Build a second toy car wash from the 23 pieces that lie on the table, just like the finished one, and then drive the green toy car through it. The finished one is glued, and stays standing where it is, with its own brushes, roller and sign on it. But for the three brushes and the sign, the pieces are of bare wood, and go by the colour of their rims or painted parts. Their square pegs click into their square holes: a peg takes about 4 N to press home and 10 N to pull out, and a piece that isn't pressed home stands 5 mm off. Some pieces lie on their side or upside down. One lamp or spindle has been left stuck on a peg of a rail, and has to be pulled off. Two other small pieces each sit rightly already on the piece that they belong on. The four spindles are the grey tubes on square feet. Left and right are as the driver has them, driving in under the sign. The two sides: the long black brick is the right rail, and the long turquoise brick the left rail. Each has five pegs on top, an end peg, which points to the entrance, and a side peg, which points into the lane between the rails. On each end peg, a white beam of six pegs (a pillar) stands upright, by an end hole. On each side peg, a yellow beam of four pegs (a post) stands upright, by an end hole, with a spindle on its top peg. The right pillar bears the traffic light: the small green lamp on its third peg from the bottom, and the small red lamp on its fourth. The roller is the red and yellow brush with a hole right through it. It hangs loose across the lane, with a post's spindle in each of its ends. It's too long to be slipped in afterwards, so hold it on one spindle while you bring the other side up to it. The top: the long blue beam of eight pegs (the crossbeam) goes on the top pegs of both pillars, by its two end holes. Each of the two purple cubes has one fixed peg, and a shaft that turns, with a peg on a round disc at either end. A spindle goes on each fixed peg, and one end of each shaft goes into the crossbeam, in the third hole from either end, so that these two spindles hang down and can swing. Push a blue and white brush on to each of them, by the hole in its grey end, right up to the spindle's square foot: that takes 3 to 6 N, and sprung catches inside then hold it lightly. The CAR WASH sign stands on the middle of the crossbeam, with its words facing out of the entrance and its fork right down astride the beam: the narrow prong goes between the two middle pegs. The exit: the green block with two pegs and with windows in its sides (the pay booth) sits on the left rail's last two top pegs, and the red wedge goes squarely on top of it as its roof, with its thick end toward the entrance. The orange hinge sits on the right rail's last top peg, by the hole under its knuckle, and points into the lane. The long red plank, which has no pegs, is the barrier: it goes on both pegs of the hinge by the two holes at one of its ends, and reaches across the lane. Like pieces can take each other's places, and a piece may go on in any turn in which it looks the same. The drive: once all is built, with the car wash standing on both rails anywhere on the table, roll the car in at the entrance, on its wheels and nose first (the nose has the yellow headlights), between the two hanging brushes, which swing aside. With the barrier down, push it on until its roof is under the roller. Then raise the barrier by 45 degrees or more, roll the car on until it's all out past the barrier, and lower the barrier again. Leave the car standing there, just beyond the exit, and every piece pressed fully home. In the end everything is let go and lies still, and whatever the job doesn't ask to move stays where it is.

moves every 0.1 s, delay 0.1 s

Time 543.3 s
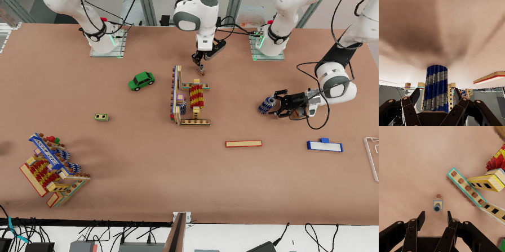C571 R516710417500600500428500431054e412586432 L603722355414551502498500400080e644583410

L496496501
L497496501
L497497501
L498497501
L498497501
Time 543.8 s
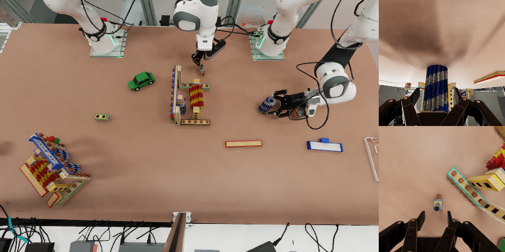C571 R516710417500600500428500431054e412586432 L602722355414550502498500400080e644583410

L499497501
L500498501
hold
hold
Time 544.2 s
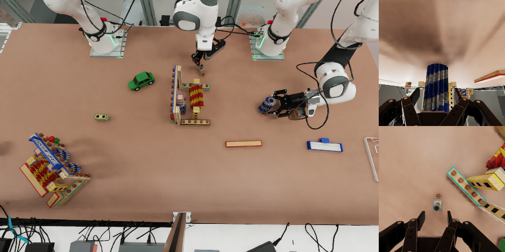C571 R516710417499600500428500431054e413586432 L602721355413550502497500400080e644583410

hold
R502510499
R503520498500501500500
R504528498
R506534497
R508530497
R508529497
